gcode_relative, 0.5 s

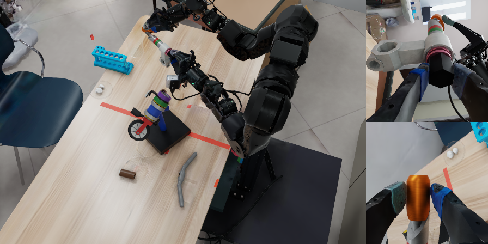R 485 -169 289, 78 39 -49, -19 -60 -77, 24. L 360 -103 272, 88 -46 6, -11 -8 99, 21. Camera -20 739 1240, 21 -52 -83, -93 -38 0

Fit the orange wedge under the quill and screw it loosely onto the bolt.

T1 G91 G1 X1.3 Y-2.1 Z1.3 A-4.8 B2.0 C-1.1 S0.0
T2 G91 G1 X-1.2 Y-1.6 Z-0.4 A0.1 B0.1 C-0.1 S0.0
